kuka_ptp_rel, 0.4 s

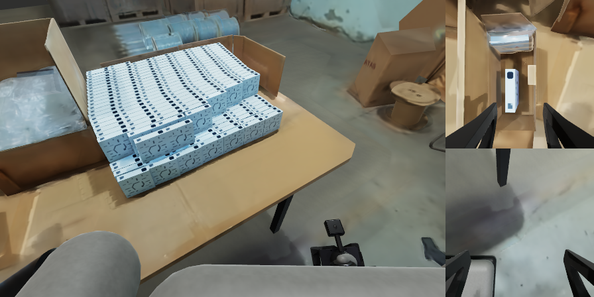R joints 47 25 7 -127 2 42 -2, 324 -271 -140, 55 -10 -83, 5 -99 15, 89. L joints 36 69 82 -94 74 89 4, 260 677 226, 33 36 -87, 64 -76 -8, 44. Torso joints 611. Base. Camera 68 60 588, 70 1 -72, 1 -100 0

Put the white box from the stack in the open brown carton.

R: GRIP(89.5)
L: PTP_REL {A1 0.46, A2 0.11, A3 0.00, A4 0.23, A5 0.16, A6 0.01, A7 0.38}
L: GRIP(45.5)
